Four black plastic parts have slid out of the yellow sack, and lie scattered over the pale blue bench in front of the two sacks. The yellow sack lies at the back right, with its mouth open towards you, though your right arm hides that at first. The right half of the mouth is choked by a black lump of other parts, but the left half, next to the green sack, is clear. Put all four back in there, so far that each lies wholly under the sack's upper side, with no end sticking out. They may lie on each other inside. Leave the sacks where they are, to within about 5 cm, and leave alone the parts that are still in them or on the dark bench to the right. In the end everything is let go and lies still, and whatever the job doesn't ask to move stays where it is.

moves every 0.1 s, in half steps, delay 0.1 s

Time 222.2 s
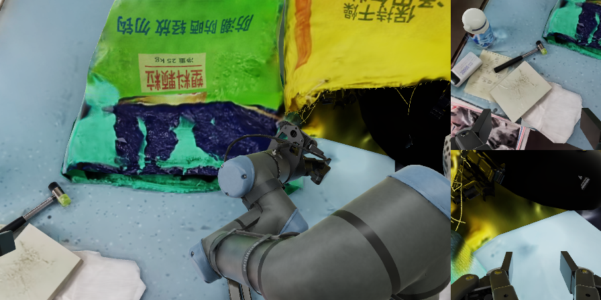C559 R554777414565559548565490425049 L408691324486586549597501525087

R483492477502536500500
R471486468503556503500
R470488457501564502500
R457482450505584503500
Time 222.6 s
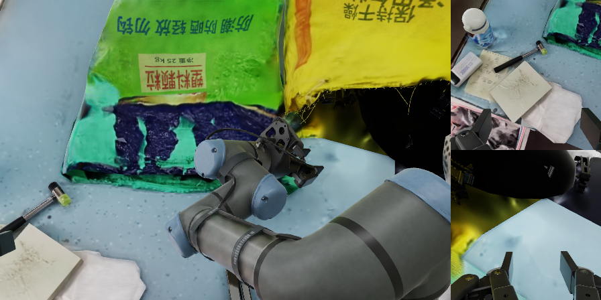C559 R550775409576559528541491409049 L408691324486586549597501525087

R457488444503584503500
R454490445503584503500
R449496440503586503500
R446500437504584501500
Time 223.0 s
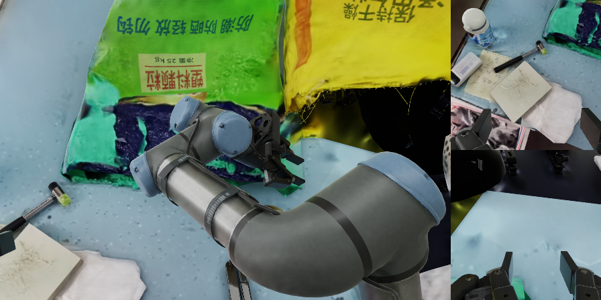C559 R542772399579560488489494401049 L408691324486586549597501525087

R439506433506584501500
R435510430506584501500
R426516425506584501500
R423520423506584501500
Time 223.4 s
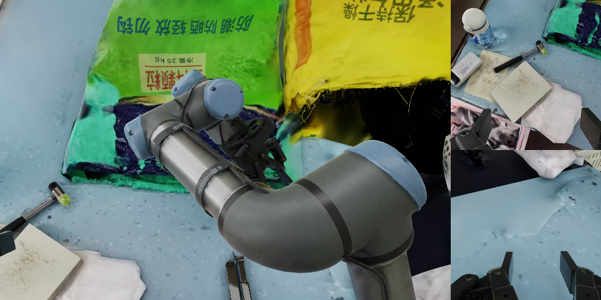C559 R530773387561562452440496420049 L408691324486586549597501525087

R417528419506584500500
R415532419508582500500
R422530426506572500500
R432526435506560500500
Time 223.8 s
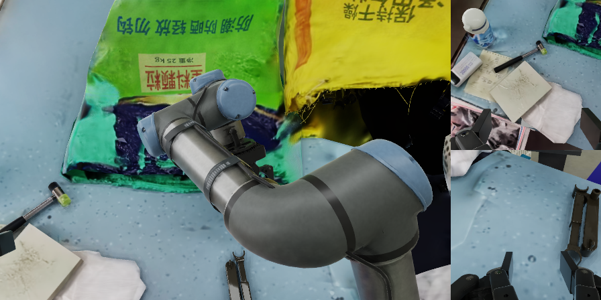C559 R515778372530565430408499460049 L408691324486586549597501525087

R454520455504542499500
R469512469502528499500
R486504488502512500500
R495500495
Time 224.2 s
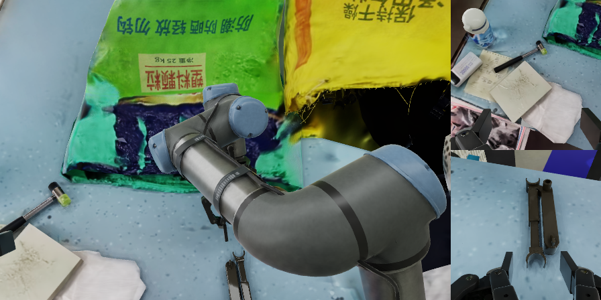C559 R507782365512567426401500484049 L408691324486586549597501525087

hold
hold
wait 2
R502510499
R501520494
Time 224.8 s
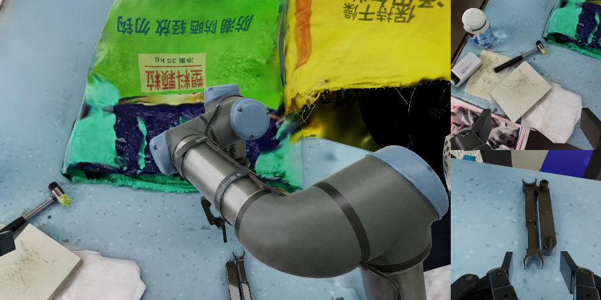C559 R507782364511567427401500485049 L408691324486586549597501525087

R503540486
R505552481
R505552481
R502542484
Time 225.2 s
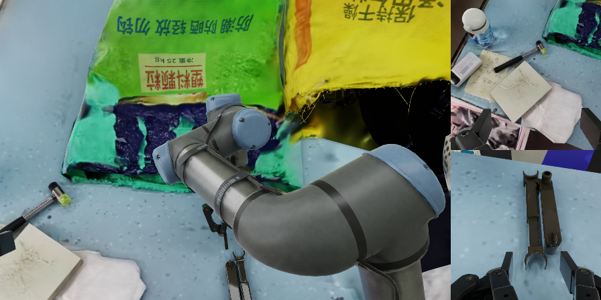C559 R508788362511567427401500485049 L408691324486586549597501525087

R501530490
R500526492
R500514494498498500460
R499508496498498500460
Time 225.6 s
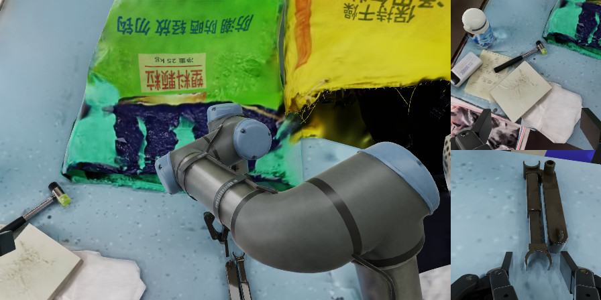C559 R508794360511567427401500485049 L408691324486586549597501525087

R499502498498500500460
R500502500500500500468
R500502500500500500471
R500502500500500500471
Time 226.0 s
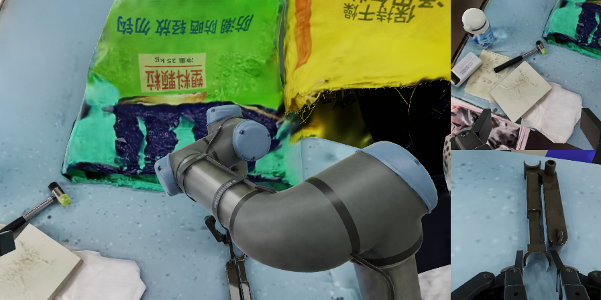C559 R508794360511567426401500485028 L408691324486586549597501525087

R500502500500500500471
R500492500
R500480500
R517462513500482500490
R534452527500466500490
R560454546500440500490
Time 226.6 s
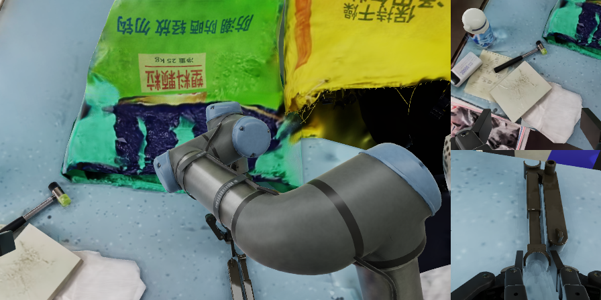C559 R510790361515567427402500479028 L408691324486586549597501525087

R575464554500428502490
R587470563500416502490
R587470563500416502490
R585468565500416502490
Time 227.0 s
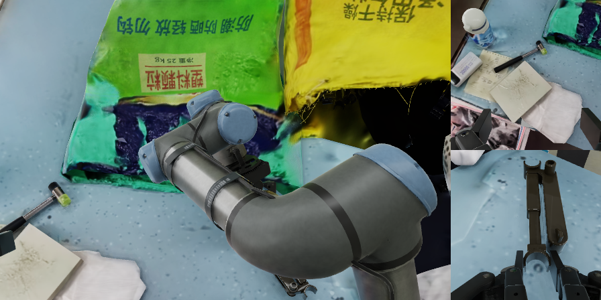C559 R524783371545567441421499439028 L408691324486586549597501525087

R583470562498416501490
R581474562498414500490
R577478561498414500490
R572480558498414500490
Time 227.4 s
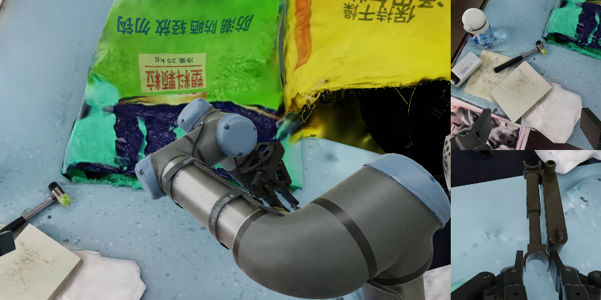C559 R539778382569567471463498407028 L408691324486586549597501525087

R566482556498416500490
R561484553499416498490
R557488552499416498490
R554490549499414498490
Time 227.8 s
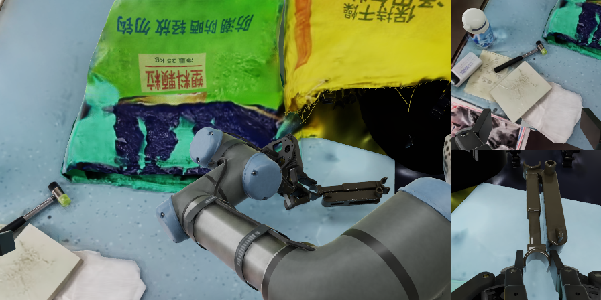C559 R551776392574566510516497401028 L408691324486586549597501525087

R550492548499414498490
R547494543499416496490
R540500539499422496490
R527500525499446498490
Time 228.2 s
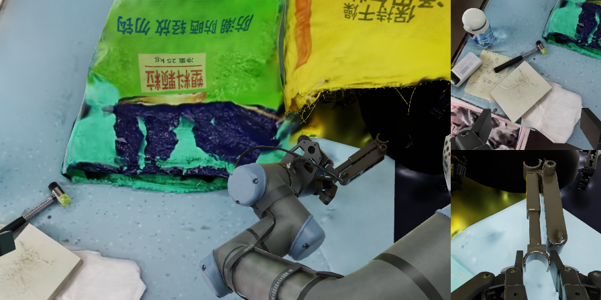C559 R559774401560565546564496423028 L408691324486586549597501525087

R529504526499444498490
R531502531500436498490
R542504544501428494490
R539504551501438496490
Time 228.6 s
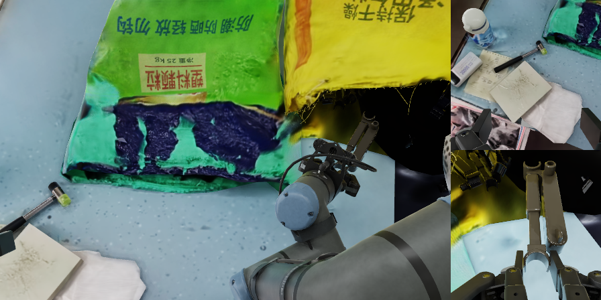C559 R565774406538565566588495453028 L408691324486586549597501525087

R530506545501460496490
R522504535500472498490
R508502517500488498490
R504500509
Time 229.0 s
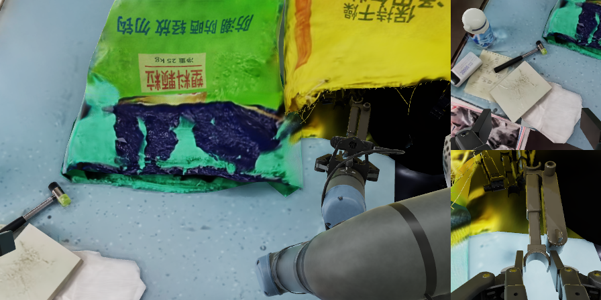C559 R570775413522564574597493477028 L408691324486586549597501525087

hold
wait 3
R505502512500496500490
R511502521500492500490
R526504550500484498490
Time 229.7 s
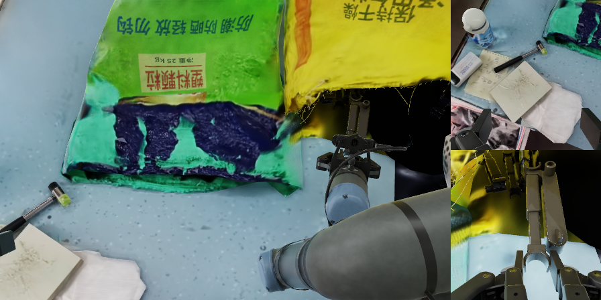C559 R571775415520564575598493480028 L408691324486586549597501525087

R536504569501482496490
R544504588501482496490
R543504589501486496490
R542506593501484496490
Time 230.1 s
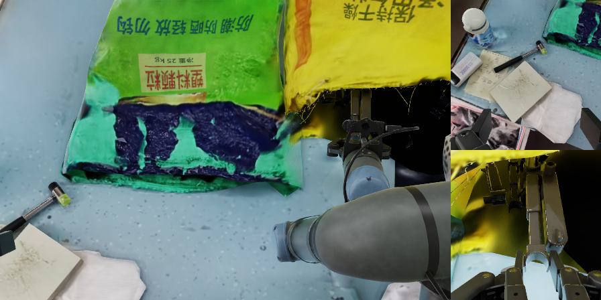C559 R577775427513563577599491490028 L408691324486586549597501525087

R540506595503482497490
R535504596502474499490
R534504595500472500490
R528502585500470500490
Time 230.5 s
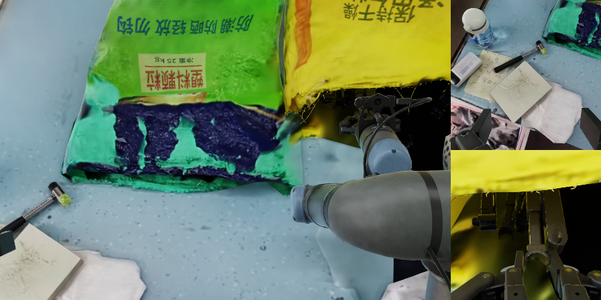C559 R583776445504562579599490503028 L408691324486586549597501525087

R524502576500474500490
R515506555500480500490
R511510544500488500490
R505514530500494500490
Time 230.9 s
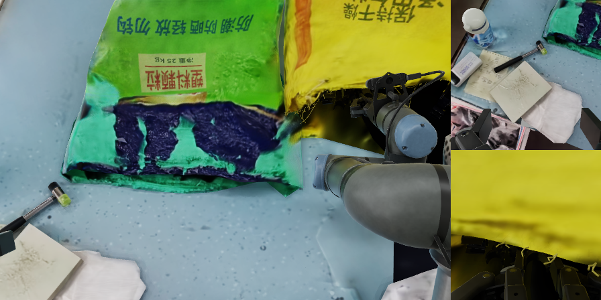C559 R587777458492562578598490518028 L408691324486586549597501525087

R504514526
R501510513
R501504504
hold
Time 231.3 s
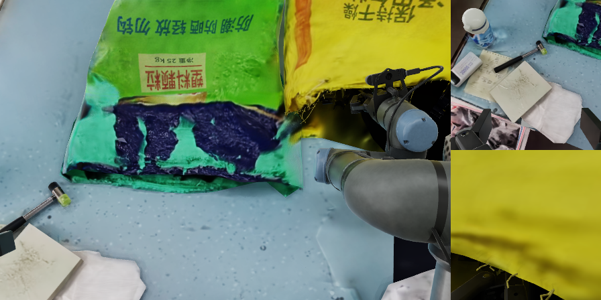C559 R587779462491562578598490519028 L408691324486586549597501525087

hold
R502500500500500500514
R502500500500500500513
R500500500500500500513
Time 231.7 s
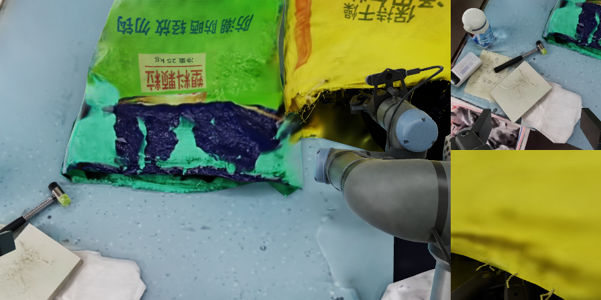C559 R587779462491562578598490519031 L408691324486586549597501525087

R500500500500500500507
R499498487
R496498476
R487492445
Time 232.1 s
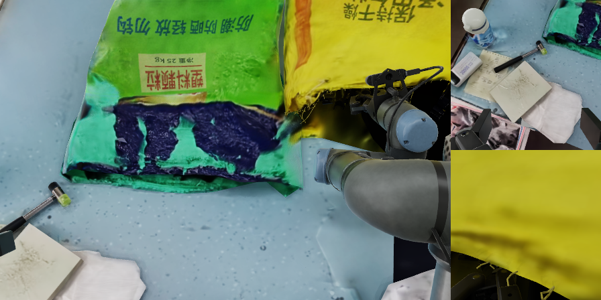C559 R587779461491562578598490520041 L408691324486586549597501525087

R480486425
R472480392500504502500
R468478374501508504500
R463478363500512506540
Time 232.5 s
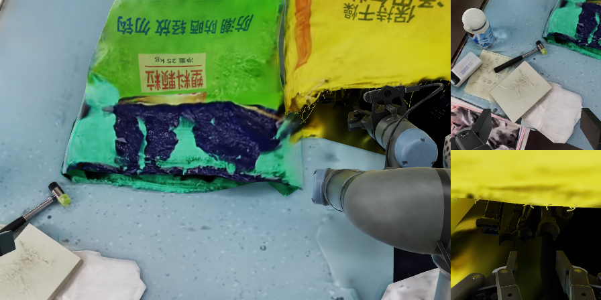C559 R584777446492562578598490518041 L408691324486586549597501525087

R463478363500510506540
R467482380499510504540
R471484396499508504532
R480488431500506502520
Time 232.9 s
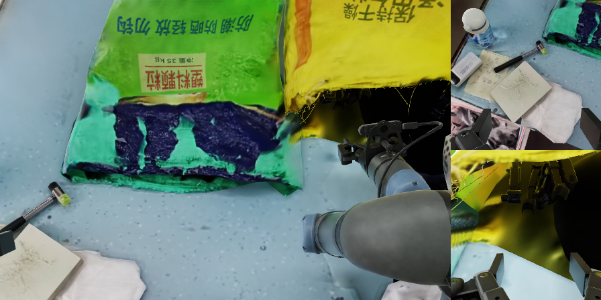C559 R578774422495562578599494512073 L408691324486586549597501525087

R488490451501504502508
R495494480
R496498491
hold
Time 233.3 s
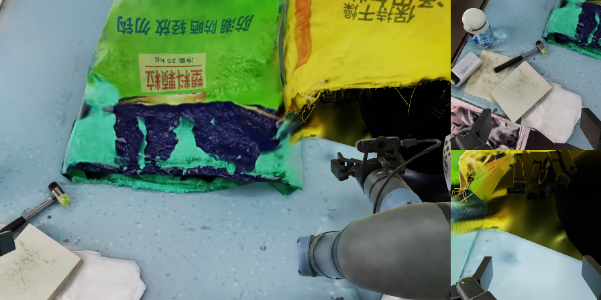C559 R575772414496562579599495509087 L408691324486586549597501525087

hold
hold
hold
hold
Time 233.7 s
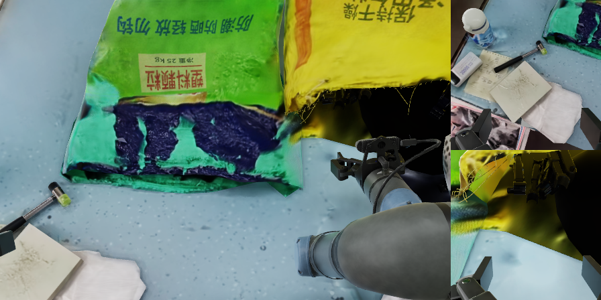C559 R575772414496562579599495509087 L408691324486586549597501525087

hold
hold
hold
hold
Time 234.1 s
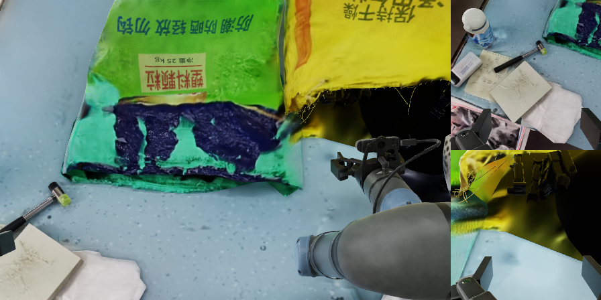C559 R575772414496562579599495509087 L408691324486586549597501525087

hold
hold
hold
hold
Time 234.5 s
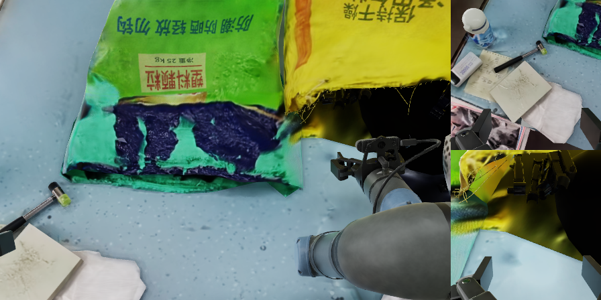C559 R575772414496562579599495509087 L408691324486586549597501525087

done
